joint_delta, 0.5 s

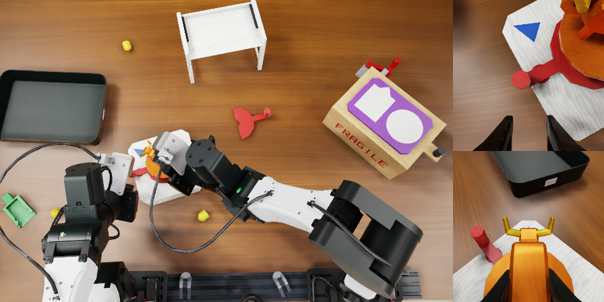R joints 54 105 50 26 -6 -5, 266 157 106, 41 76 -50, 88 -47 0, 24. L joints 4 43 23 -37 6 13, 208 240 90, 54 -9 -83, -21 -98 -3, 26. Camera 29 22 903, 30 0 -95, -1 -100 0

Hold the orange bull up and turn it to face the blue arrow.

R500500500500500500488 L506497522493502502501
